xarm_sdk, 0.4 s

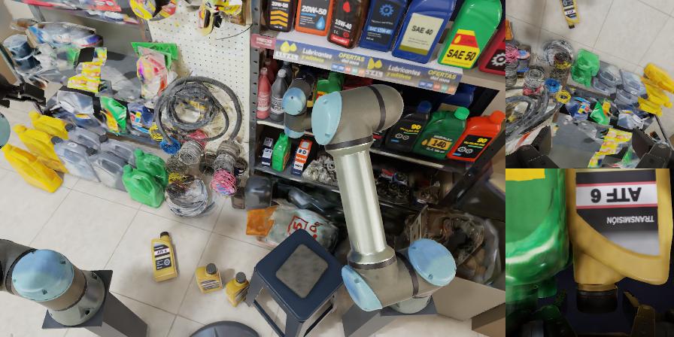R 803 -303 821, 91 -39 -12, 40 92 3, 62. L 372 532 1026, 49 -2 -87, -1 100 -3, 88. Camera -293 -24 1635, 59 -2 -81, -3 -100 0
right.set_servo_cartesian([803.1, -303.4, 821.3, 166.1, 82.7, 142.9])
right.set_gripper_position(605)
left.set_servo_cartesian([371.8, 532.5, 1025.9, -178.3, 29.3, -178.7])
left.set_gripper_position(849)

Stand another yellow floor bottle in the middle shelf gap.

right.set_servo_cartesian([800.8, -302.1, 832.6, 165.5, 82.6, 142.4])
right.set_gripper_position(621)
left.set_gripper_position(850)
